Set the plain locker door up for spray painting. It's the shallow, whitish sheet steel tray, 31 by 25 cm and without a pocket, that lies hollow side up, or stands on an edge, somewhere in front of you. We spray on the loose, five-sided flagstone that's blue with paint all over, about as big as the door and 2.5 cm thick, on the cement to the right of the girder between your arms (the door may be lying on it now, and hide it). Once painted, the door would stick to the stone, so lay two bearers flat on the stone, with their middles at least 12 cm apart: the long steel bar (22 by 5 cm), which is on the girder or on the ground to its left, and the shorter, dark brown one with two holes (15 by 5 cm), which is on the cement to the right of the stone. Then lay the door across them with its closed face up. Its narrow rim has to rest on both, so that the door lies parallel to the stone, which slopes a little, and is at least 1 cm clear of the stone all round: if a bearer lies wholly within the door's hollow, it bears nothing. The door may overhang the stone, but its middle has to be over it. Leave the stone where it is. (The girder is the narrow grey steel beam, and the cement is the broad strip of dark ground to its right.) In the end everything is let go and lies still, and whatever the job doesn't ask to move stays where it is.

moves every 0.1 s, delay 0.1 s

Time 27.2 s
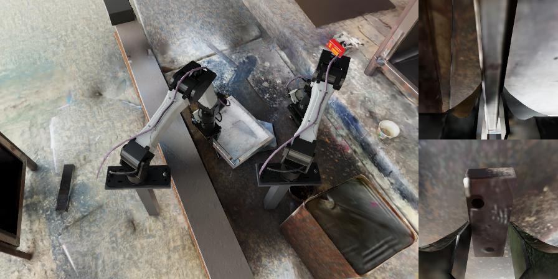C560 R617790437493599508586502551047 L511796415502600499580499561017

L507498506502499497490
L506499506502499498490
L505499505
L502499503
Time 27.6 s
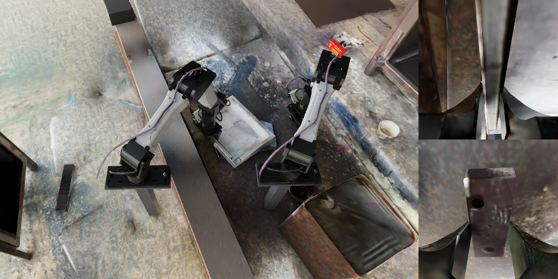C560 R617790437493599508586502551047 L513795416504600501580496560018

L502499503
L502499503
L502499503
L502499502
L501499503
L501499502
L501499502
L501499502
L501499502
R500508500 L500504501
R499517500 L498509500
R500525500 L497514499
R499534499 L494519497
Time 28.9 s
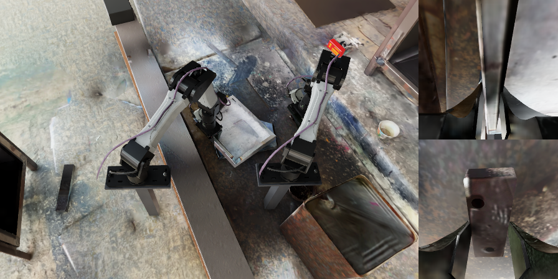C560 R617790438494599509586501551047 L513795416505600501580496560018

R499541497 L491524493
R497544494 L487530490
R496535492 L485530488499499503490
R497525493 L485529487498499503490
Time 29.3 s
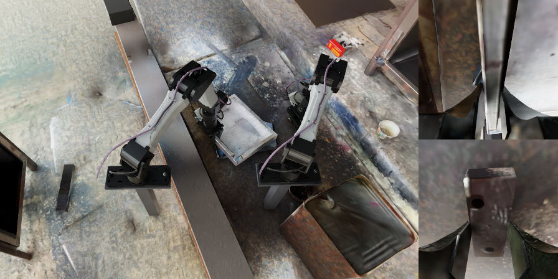C560 R618797439494599510586500551047 L515795418507600503580492560019

R498516496499500500528 L484529486497499504540
R499513498500500500528 L482530484497499504540
R499513498500500500526 L481530483497499505534
R495515492 L465535472493498512500
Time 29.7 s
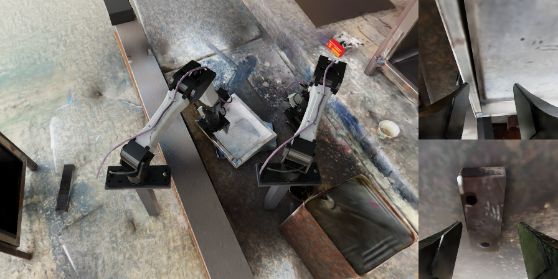C560 R619798440496599510586499551074 L523793425519597511578478558058

R493516490498500503500 L444544449485499521500
R492516489498500503500 L438547441482499524500
R492516489498500503500 L442545441482499523500
R492516488497500503500 L448541448483500521500
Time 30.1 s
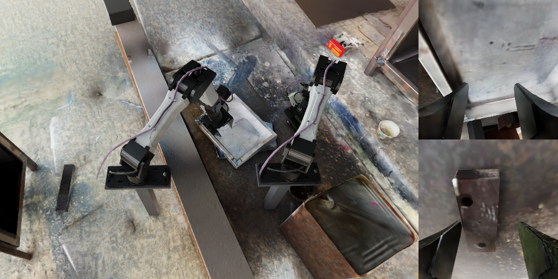C560 R619798441496599511586497551075 L525793427523596516577472558059

R492515488497500503500 L456533456485500517500
R493510491498500502500 L458528458485501517500
R496503497 L461517458485501517500
L464506459485501516500
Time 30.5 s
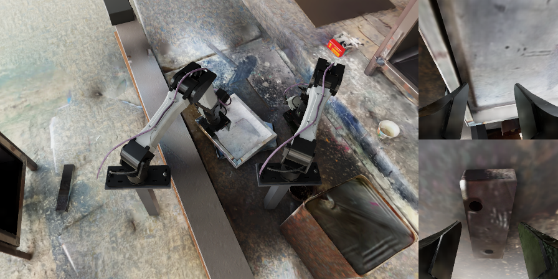C560 R618802437495600509586500551075 L523795426520597516577474559059

R499489500 L467481459485501516500
R498480500 L470455460485501516500
R495460499 L478427458485501516500
R495439504 L493408462488501513500
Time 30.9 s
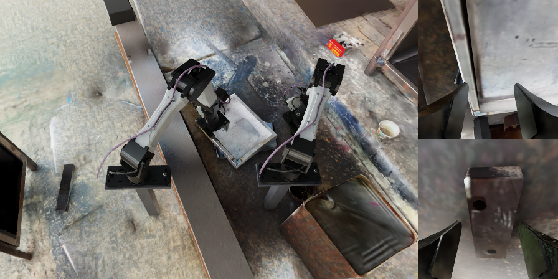C560 R617802435494600507586501551075 L519789421515598511577481561059

R475430508506499501495 L499397468492502509500
R453432509509499503495 L492396466493503509500
R429448503511498505500 L456418465492504511500
R417462502512498506500 L425439465491505513500
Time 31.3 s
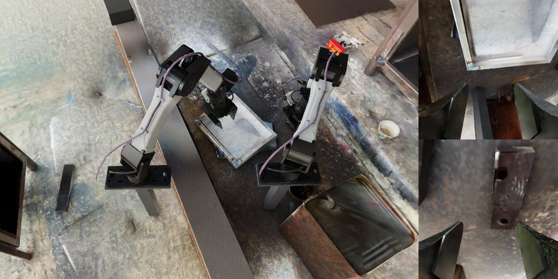C560 R608786433493599509585501553070 L524756419517598512579479558059

R417469502514500506500 L396468467490508514500
R420468506516502505500 L381485477491510514500
R422465512518503505500 L379494482493512512500
R421463515519504506500 L384496483495516510500
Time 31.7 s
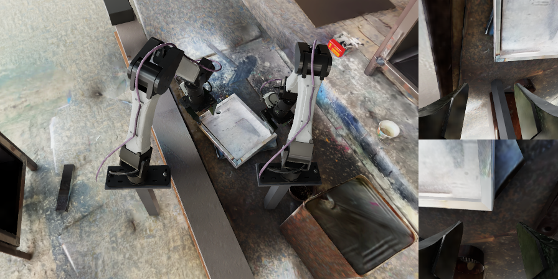C560 R581779425487598512581503559070 L497745414510599510581486557059

R419464514519504507500 L390495484497519507500
R418465512518505508500 L394494489498520506500
R418466509517505508500 L395494491499521505500
R418465508517505507500 L397494490499522504500
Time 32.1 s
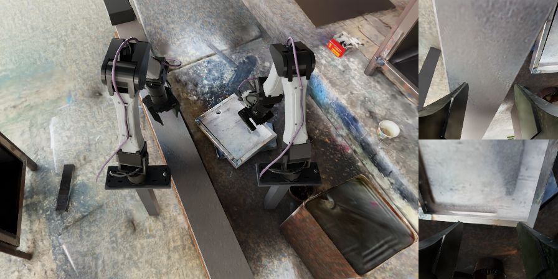C560 R555772422481595523578501563070 L461744413505600508585491552059

R420465508517506507500 L398494488498522504500
R420464507517507507500 L400494487498523503500
R427465507516508507500 L402494490498523502500
R433466508515508507500 L403495492496523501500
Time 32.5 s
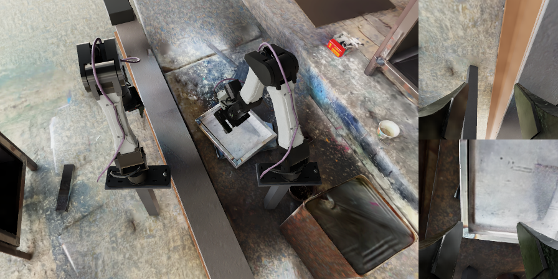C560 R528767418474592531575499567070 L426743413500599513590494543059

R446468513514509506500 L406500486493523500500
R454469518514509507500 L412502481491523497500
R471472521512509506500 L416507477491522495527
R483475520510508505500 L420512476491521494527
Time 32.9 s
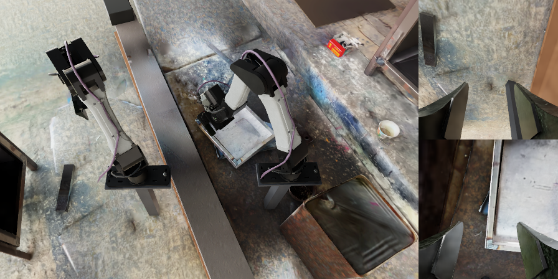C560 R513764415472589536575497566070 L389743415493598517595501532065

R489477521510507504500 L432531467492519493517
R489477520509505504500 L443546460492518492500
R489477520509504504500 L462567450492516490500
R488477519509504505500 L471578449494514491500
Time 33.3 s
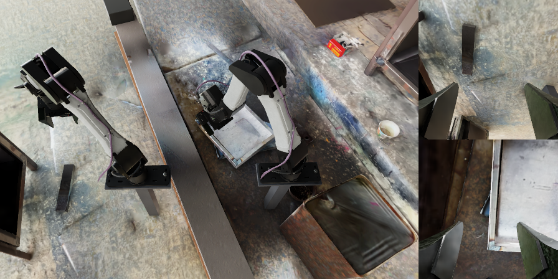C560 R512763416473588538577496564070 L360752408492599515598505521086

R489480516508503504500 L479585451496512493500
R492486511506502503500 L478586455499510495500
R495494506503501502500 L477581461500509497500
R499499501 L477574464501508498500
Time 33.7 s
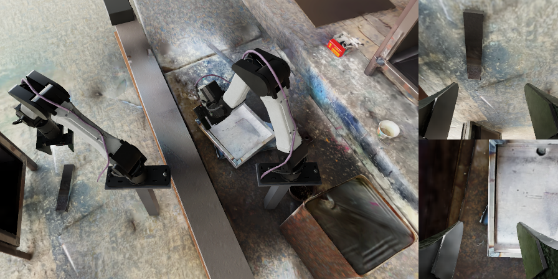C560 R509758420472585545579494561070 L352779391498600510599501515086

L484556473501508498500
L492541480501507497500
L500522490501506496500
R501501499 L505512497501505495500
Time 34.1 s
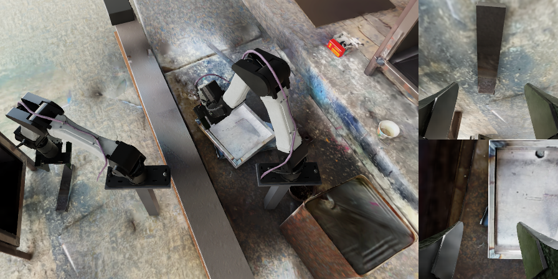C560 R509757421471584546579494561070 L345796382496599510599503512086

R501502499 L509507498501504494500
R501502498 L512507497500503493500
R501502499 L514508496499502493500
R502502498 L514508495499502492500
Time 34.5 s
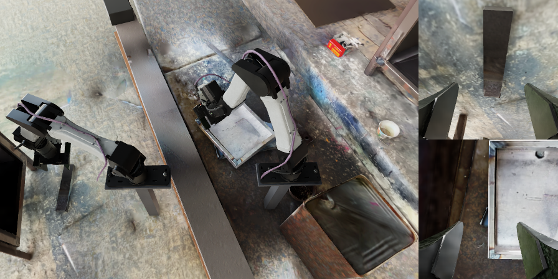C560 R509757421471584546579494560070 L342797383493599512599505509086

R502502498 L515508494499502492500
R501502498 L517506493498501492500
R502502498 L516503492498500493500
R502502498 L511501494498500495500
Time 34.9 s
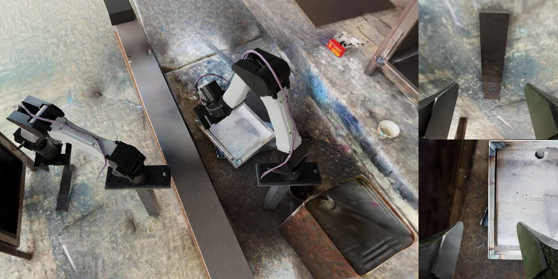C560 R509757421471584546579494560070 L344799383497599512600502508086

R502502498 L507500496499500497500
R502502498 L504500498
R501502498 L502500499
R502502498
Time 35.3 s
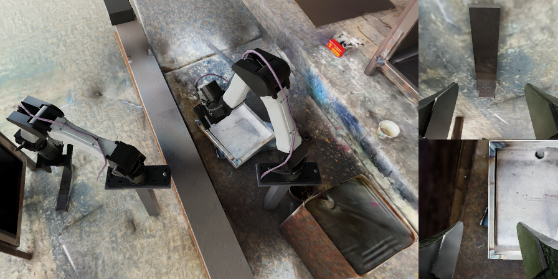C560 R509757421471584546579494560070 L346799382500599511600499507086

R501501498
R501501499
hold
hold
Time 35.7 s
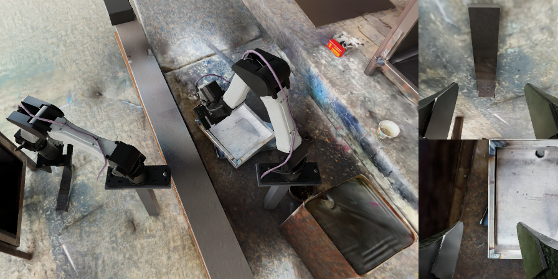C560 R509757421471584546579494560070 L346799382500599511600499507086

R502509498 L498508495
R505517496501499500500 L496516490501500501500
R511534492 L493529482501500502500
R517550487 L488538478502500504500
R523562484 L483538482502500505500
R524563486 L481534488503501506500
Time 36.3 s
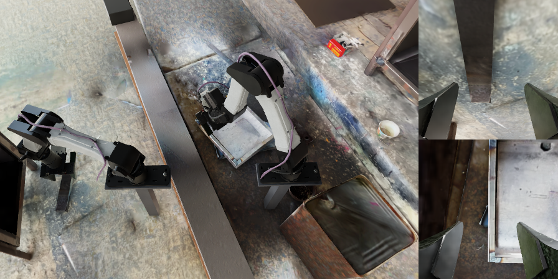C560 R512767417471584546579494561070 L349808374504599510599495509086

R520556492 L480527497503501507500
R514549496503500503500 L480523502503502507500
R505538502504499504500 L485521504502502505500
R499530507505499504500 L490520503501501503500
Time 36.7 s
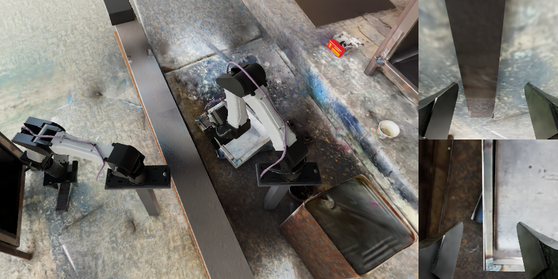C560 R521786411474586544580493560070 L347819371503599511599496509086

R494526511505499504500 L492512504
R494526510504499503500 L494504504
R498527506 L493498504
R501529501 L494498504
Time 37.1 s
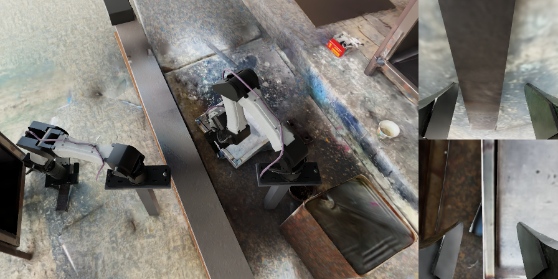C560 R519793413471583547580494560070 L347823371502599511600497509086

R504522497499499499500 L494498504
R506515495498499498500 L493498504
R506509495 L493498504
R505509496 L494498504
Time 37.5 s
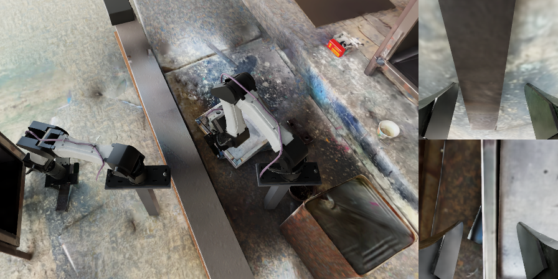C560 R519798413471583547580494560070 L346823371502599512600497509086

R505508496 L496499503
R505508496 L498500502
R505508496 L498499502
R505508496
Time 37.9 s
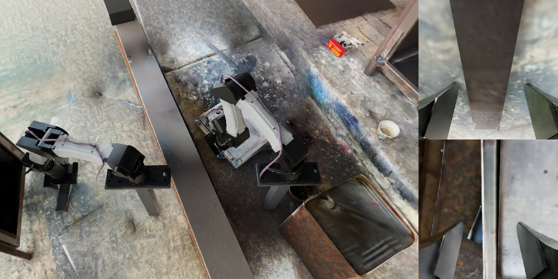C560 R519798413471583547580494560070 L345822371501599512600498509086

R505508496
R505507497
R502504499
hold
